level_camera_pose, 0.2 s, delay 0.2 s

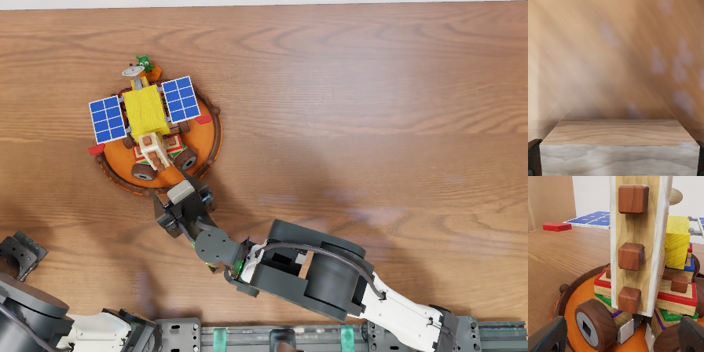R -185 794 256, -60 0 80, 80 -1 60, 64. L -482 870 104, -20 97 14, 57 0 82, 82. Camera 887, 0 95 32, 100 0 0
R454698314440500580580499560064 L379718276480597514557500582082

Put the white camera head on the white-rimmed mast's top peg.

L379717276480597514557500582024
